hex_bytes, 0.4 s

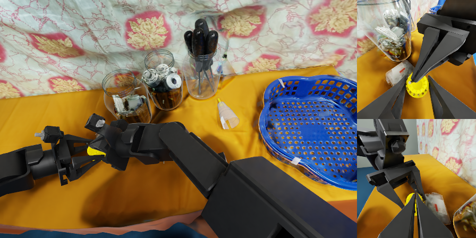R -248 402 203, -94 29 15, 16 1 99, 3. L -255 427 202, 76 47 46, 52 -1 -85, 45. Camera 488, -9 83 55, 99 10 0

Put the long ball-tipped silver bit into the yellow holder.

80D8097F67E2818800D88800800800800800800AAD
